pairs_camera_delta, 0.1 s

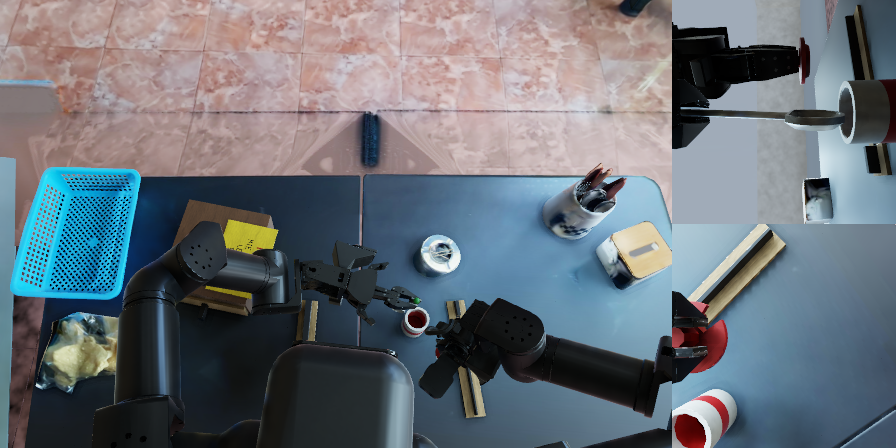R 244 276 1118, -1 41 91, -78 -57 25, 14. L 158 162 1080, 96 27 -1, 25 -91 34, 5. Camera 1257, 1 -40 -92

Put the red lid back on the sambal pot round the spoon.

R: position x=+0 y=+0 z=+0 grip=-14 | L: position x=+12 y=+3 z=-4 rotation rx=-0.5 ry=+0.2 rz=-0.5 grip=-5
